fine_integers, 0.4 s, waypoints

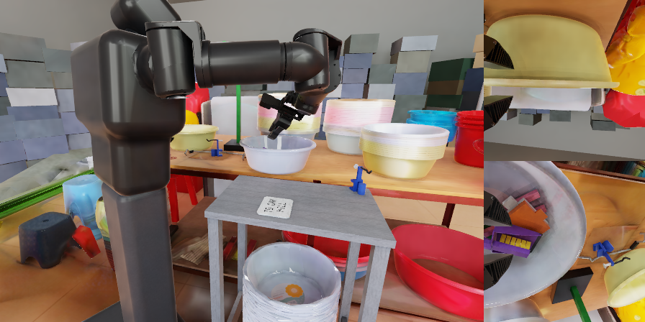R 572 -47 182, 27 72 -64, 68 34 66, 33. L 408 555 123, 90 44 -1, 1 0 100, 32. Camera -275 -706 360, 68 68 -28, 71 -71 0
57214,-4733,18169,-12111,-25041,-12886,3262,40803,55466,12344,9674,15373,15309,3174

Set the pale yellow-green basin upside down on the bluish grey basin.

57215,-4735,18185,-12101,-25049,-12890,3265,43449,56763,12540,9581,15341,15311,2702
